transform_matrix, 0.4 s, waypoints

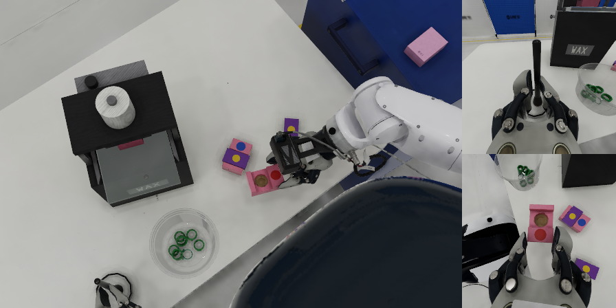R 350 -197 103, 22 71 -67, 92 -38 -10, 48. L 393 199 89, 96 -27 -1, -27 -96 0, 10. Camera 207 51 1052, 24 -20 -95, -65 -76 0
right matrix: 0.325 0.919 0.223 0.350 0.591 -0.382 0.711 -0.197 0.738 -0.099 -0.667 0.103; gripper: 0.048
left matrix: 0.015 -0.268 0.963 0.393 -0.003 -0.964 -0.268 0.199 1.000 0.001 -0.015 0.089; gripper: 0.010

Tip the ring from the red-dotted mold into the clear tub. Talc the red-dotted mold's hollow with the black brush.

right matrix: 0.150 0.976 0.158 0.343 0.649 -0.218 0.729 -0.246 0.745 -0.007 -0.666 0.029; gripper: 0.030
left matrix: 0.011 -0.264 0.964 0.395 -0.005 -0.964 -0.264 0.201 1.000 -0.002 -0.012 0.083; gripper: 0.000
